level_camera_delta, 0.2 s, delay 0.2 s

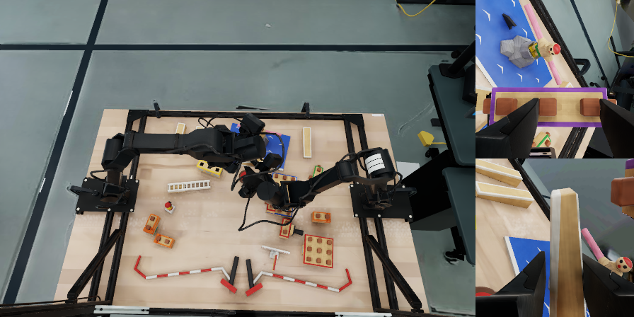R 35 909 409, -51 22 83, 54 -67 50, 22. L 32 779 430, 37 66 65, 47 -74 48, 45. Camera 1034, 0 91 42, 100 0 0

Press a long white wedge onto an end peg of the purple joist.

R500500500500500500478 L501508499501499499455
